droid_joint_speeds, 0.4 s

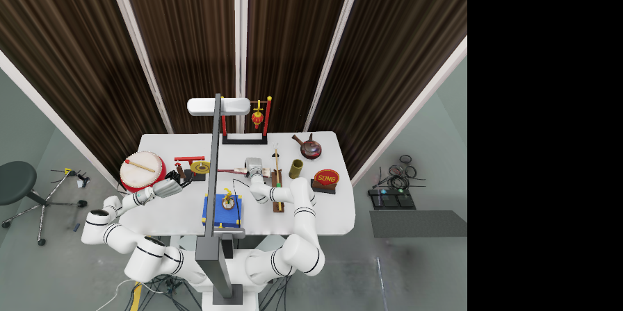R joints 69 -104 24 -68 1 52 -56, 515 -71 63, 1 50 -86, 100 -3 0, 39, tips -11 93 121, -27 125 147, -23 74 84, -38 78 71, -54 82 61. L joints -27 -81 -18 -51 141 103 39, 378 210 306, 87 -39 -31, -27 -89 37, 91, tips -3 76 137, 9 152 150, 15 79 82, 32 81 74, 49 84 68. Camera -158 -37 1309, 53 2 -85, 1 -100 -2

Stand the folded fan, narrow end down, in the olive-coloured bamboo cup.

[0.13, 0.57, -0.02, -0.22, 0.13, -0.22, -0.33, 1.00, 0.001, 0.001, -0.002, 0.000, 0.000, 0.000, 0.000, 0.000, 0.000, 0.000, 0.000, 0.000, 0.000, 0.000, 0.000, 0.00, 0.00, 0.00, 0.00, 0.00, 0.00, 0.00, 0.09, 0.000, 0.000, 0.000, 0.000, 0.000, 0.000, 0.000, 0.000, 0.000, 0.000, 0.000, 0.000, 0.000, 0.000, 0.000]
